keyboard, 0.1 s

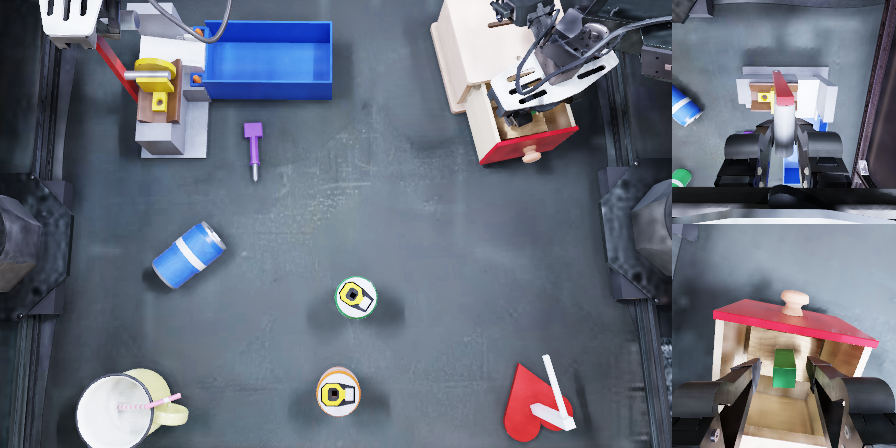R 254 666 274, 0 100 -1, -92 -1 -39, 39. L -249 530 324, -1 100 0, -1 0 100, 15. Camera 744, 0 98 18, 100 0 0

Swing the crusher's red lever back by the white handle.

L> f1 s14 x15
